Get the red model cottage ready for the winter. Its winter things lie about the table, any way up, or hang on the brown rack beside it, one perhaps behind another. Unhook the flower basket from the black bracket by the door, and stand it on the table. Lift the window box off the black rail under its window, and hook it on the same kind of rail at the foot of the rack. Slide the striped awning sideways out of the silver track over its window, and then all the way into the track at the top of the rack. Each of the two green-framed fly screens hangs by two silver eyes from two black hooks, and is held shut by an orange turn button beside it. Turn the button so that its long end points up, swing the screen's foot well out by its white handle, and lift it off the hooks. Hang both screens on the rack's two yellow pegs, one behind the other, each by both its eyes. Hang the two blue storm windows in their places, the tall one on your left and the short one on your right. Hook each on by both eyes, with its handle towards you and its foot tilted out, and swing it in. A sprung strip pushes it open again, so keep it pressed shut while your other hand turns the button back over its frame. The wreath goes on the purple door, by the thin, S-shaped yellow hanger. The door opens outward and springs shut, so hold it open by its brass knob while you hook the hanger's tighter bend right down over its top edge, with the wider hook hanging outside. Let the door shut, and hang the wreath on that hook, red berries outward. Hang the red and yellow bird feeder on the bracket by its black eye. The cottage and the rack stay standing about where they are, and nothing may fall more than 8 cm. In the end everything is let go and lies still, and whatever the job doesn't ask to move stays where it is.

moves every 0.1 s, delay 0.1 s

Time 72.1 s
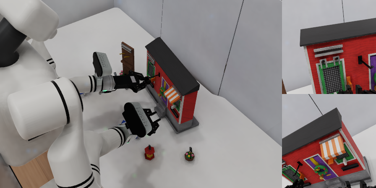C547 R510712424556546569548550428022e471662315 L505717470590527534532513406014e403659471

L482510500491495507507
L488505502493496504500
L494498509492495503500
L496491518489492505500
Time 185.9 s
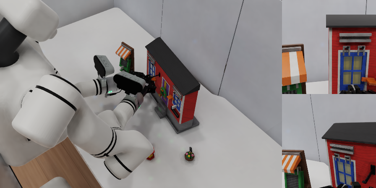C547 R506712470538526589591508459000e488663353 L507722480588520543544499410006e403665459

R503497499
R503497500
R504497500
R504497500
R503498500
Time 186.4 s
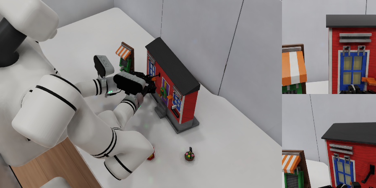C547 R506712470538526589591507459000e488663353 L507722480588520543544499410006e403665459

R502498500
hold
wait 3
R497498493 L501500500500500500515
R494496486 L501500500500500500515
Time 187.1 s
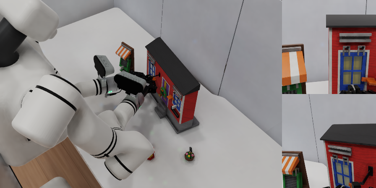C547 R507711470539526589591507458000e488663352 L507722480588520543544500410008e403665459

R492497477499501501500 L500500500500500500510
R492497472498502502500
R496499467496504506540
R500501463494506509540
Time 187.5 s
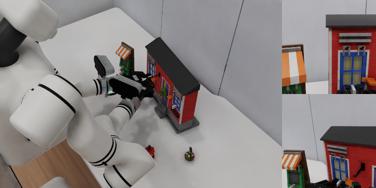C547 R504709461540528587590507457004e488663343 L507722480588520543544500410020e403665459

R502500465495506508536
R502500466494506508517e496497471 L497500498
R501502463492505508506e496495471 L493499497
R502500462493506509500 L491498497
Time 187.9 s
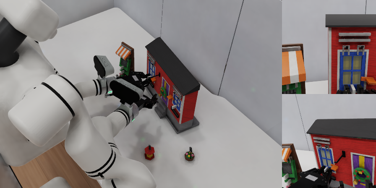C547 R504709447543541581585512449044e488662332 L507722479588521543544499410020e402665460

R502500475495504505500 L494498499e500498506
R501501476494503504500 L491497498500501500500e496496511
R499504468492504506500 L487495498500502501500
R501504462490505507500e500492481 L482496499
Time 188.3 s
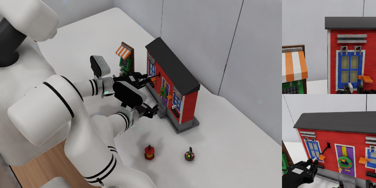C547 R505710435544551574580514442045e489659325 L503721478589521541542500409020e400664463

R499503477494503505500e496496487 L488498501
R500504478494504505500 L483495502499503503500
R498509469490504506500 L473490502498506505500
R499507469490504505500 L470492506498505505500
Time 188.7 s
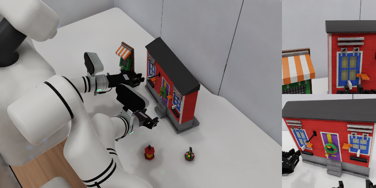C547 R505712423543563564576513436045e490657320 L497718477589524538539500408020e393662469

R498510473490505505500 L469493505499506505500
R495515474489505505500 L467491503498507506500
R494516477490505505500e494506504 L466491504499506506500
R492517484491505505500e491509507 L470491503499506505500
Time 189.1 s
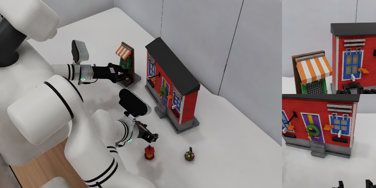C547 R505717411543575550571507430045e491656320 L484714479590531529531500405020e382653482

R491519489492505505500 L474493502499506504500e488474521
R490518492494504505500 L479494503499504504500e492477517
R492514494495503503500 L484494502500503503500
R494511495496502502500 L488495501500503502500
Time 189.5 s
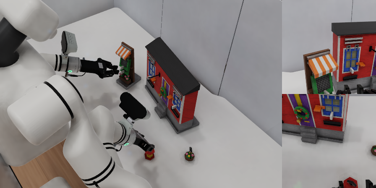C547 R502724405541582539566503425045e488659323 L475712479590537522524500403020e376643490

R494509498497502502500 L490498500
R495509498498502502500 L492498500500502501500
R495508500499501502500 L493498500499501502500
R495508499498501502500 L493498501500501502500
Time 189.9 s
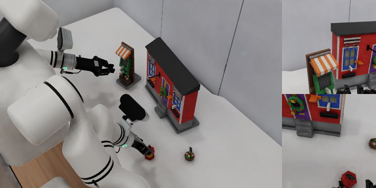C547 R501727404540585535563501423045e487661326 L471710480590539519521500402020e374639492

R494508499498502502500 L493498501
R495507500 L493498501500502501500
R496505500499501502500 L495499500
R497503500 L498500500
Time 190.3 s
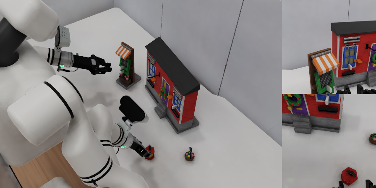C547 R499730403539586532562501421045e486662327 L469710480590540518519500402020e373636493

R498501501
R498501500
R498501500
R498501500
R498501500
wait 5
R503503503
R506507505500499499500
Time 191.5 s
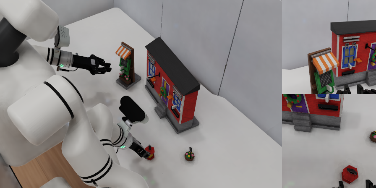C547 R499731403538587531562501421045e486662327 L469710480590541517519500402020e373636493

R511510507
R513512508
R511511507
R508509506
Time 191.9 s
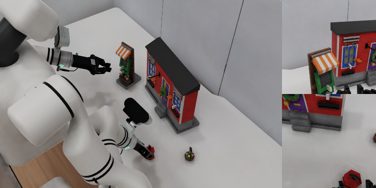C547 R503736406539587531562500422045e487662329 L469710480590541517519500402020e373636493

R505508505
R506508505
R504505503500500499495
R502501502500500499495
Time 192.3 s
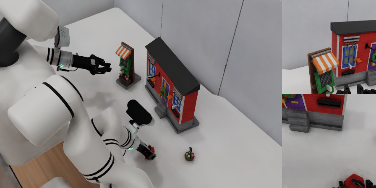C547 R504739407539587531563500422044e487662330 L469710480590541517519500402020e373636493

R501499502501499500495
R501499501501500500495
R502499499500500500495
R502499499500500500495
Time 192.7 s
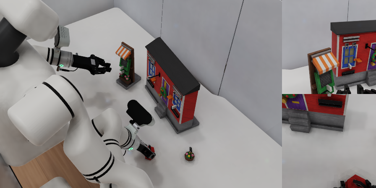C547 R504739408539587532563500422037e487662330 L469710480590541517519500402020e373636493

R501499500500500500495
R502499500500500499495
R501499501500500500495
R499500501500500500495
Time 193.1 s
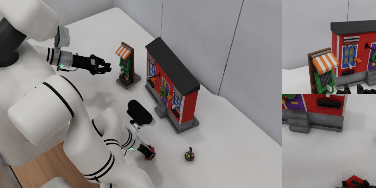C547 R505739408539586532563500422032e487662330 L469710480590541517519500402020e373636493

R499500500500500500495
R499500500500500500495
R499500500500500500508
R500493500
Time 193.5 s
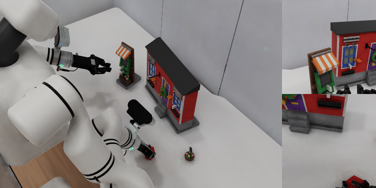C547 R505739408539586532563500422032e487662330 L469710480590541517519500402020e373636493

R500486500
R501483507499498501500
R503485512498497502500
R502488525496494503500
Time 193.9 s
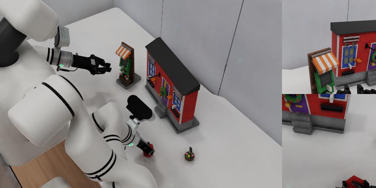C547 R504735409537588531564500423032e489661333 L469710480590541517519500402020e373636493

R499492534494491505500
R499493531496493504500
R497492529495495505500
R492492531493494507500
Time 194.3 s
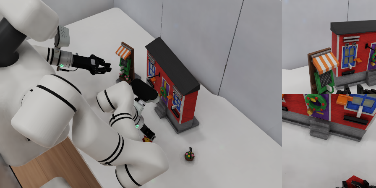C547 R503732420528592527572499430032e496659346 L469710480590541517519500402020e373636493

R491488537495493507500
R489486534495494508500
R488484532495496509500
R488483533495496509500
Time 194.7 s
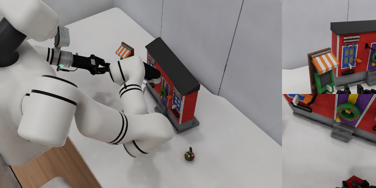C547 R498727432514597521578502437032e499653363 L469710480590541517519500402020e373636493

R493490521497498505500e506480527
R492483526498499508500e506474529
R493473536497498512500
R504464546502500511500
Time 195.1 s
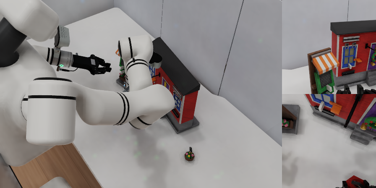C547 R493721443499599516580510440032e500644376 L469710480590541517519500402020e373636493

R511466541504501510500
R517475529504501506500
R519482521504502503500
R510491510
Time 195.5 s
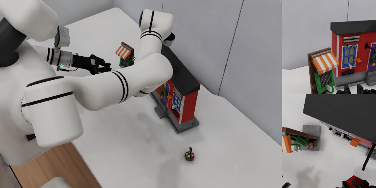C547 R496709458487597520578523442032e499632388 L469710480590541517519500402020e373636493

R505496504
hold
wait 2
R502498500501500499500
R503497500
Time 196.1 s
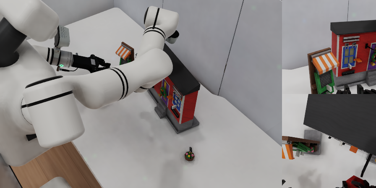C547 R498708460487597522577524442032e499630389 L469710480590541517519500402020e373636493

R505501500
R507504501
R507505503
R505505504
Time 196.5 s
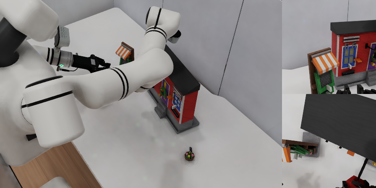C547 R500708460488597522578523442032e499630389 L469710480590541517519500402020e373636493

R504505503501500498500
R504504502502501496500
R504505501502500495500
R504505502502499495500
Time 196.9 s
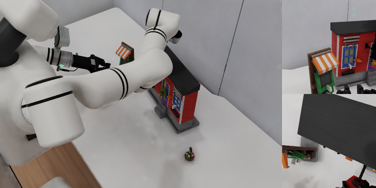C547 R502709461491597524578522441032e499630388 L469710480590541517519500402020e373636493

R504504502502499494500
R503502501503500494500
R503502501504499491500e508507487
R504502502505499489500e508507486
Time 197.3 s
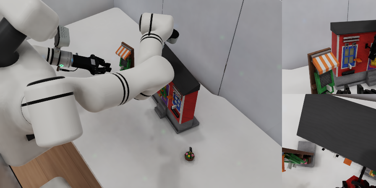C547 R504711462499596528579518442032e500634385 L469710480590541517519500402020e373636493

R506501502506499488500
R506501502506499488500
R503501501505499491500
R501501501503499493500
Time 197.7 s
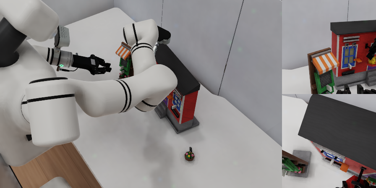C547 R507711463515592536582509443032e502637381 L469710480590541517519500402020e373636493

R500502501502499495500
R499503500502499496500
R499504500501500497500
R498504500501499497500e502499499
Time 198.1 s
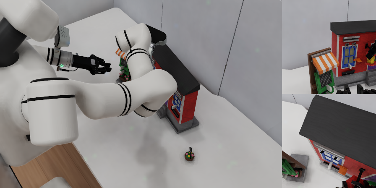C547 R508711464522590539582505443032e502639379 L469710480590541517519500402020e373636493

R498502501e502497499
hold
hold
hold
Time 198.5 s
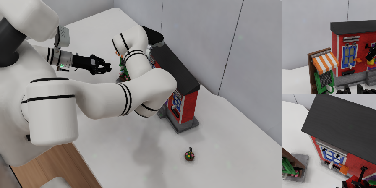C547 R507712464523589540583504444032e502639379 L469710480590541517519500402020e373636493

hold
R500500500500500500514
R500500500500500500514
R500500500500500500510
hold
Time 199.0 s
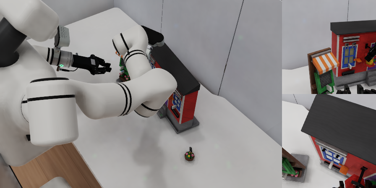C547 R507712464523589540583503444044e502639379 L469710480590541517519500402020e373636493

hold
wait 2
R498494497
R497488494
R492490485501503499500
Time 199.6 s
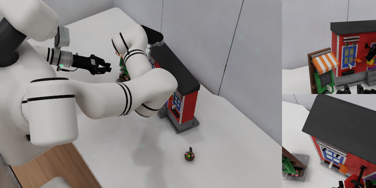C547 R506710463523589540583503444045e503639378 L469710480590541517519500402020e373636493

R488496478502506498500
R482505471503507498500
R479509470503508497500
R477511471502507498500
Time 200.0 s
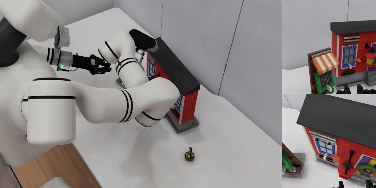C547 R502710452532586540575502434045e503643373 L469710480590541517519500402020e373636493

R483507483502503499500e497507495
R493495486505498498500e507501486
R502483486509496495500
R509480489509496492500
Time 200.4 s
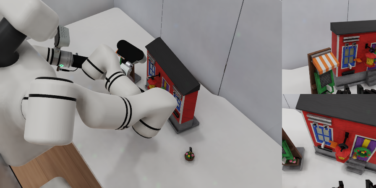C547 R498709447535582546575505434045e503646369 L469710480590541517519500402020e373636493

R512479496508495490500
R508486497506498491500
R502496493504502493500
R496501494501502496500
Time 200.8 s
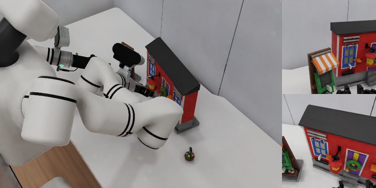C547 R502702444543571555578501437045e506646363 L469710480590541517519500402020e373636493

R495501498
R498500501
hold
hold
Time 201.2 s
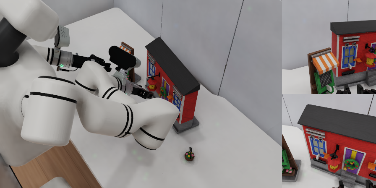C547 R501702443545570555577500437045e504648364 L469710480590541517519500402020e373636493

hold
hold
hold
hold
hold
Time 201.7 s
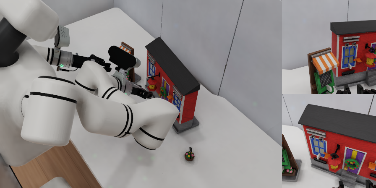C547 R501702443545570555577500437045e504648364 L469710480590541517519500402020e373636493

hold
hold
hold
hold
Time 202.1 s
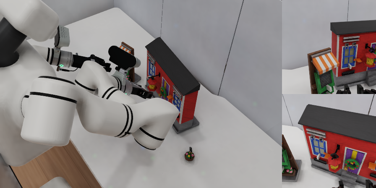C547 R501702444545570555577500437045e504648364 L469710480590541517519500402020e373636493

hold
hold
hold
hold
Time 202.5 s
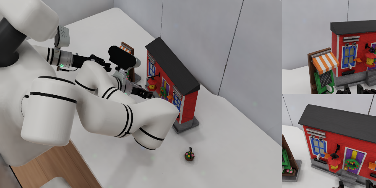C547 R501702444545570555577500437045e504648364 L469710480590541517519500402020e373636493

done
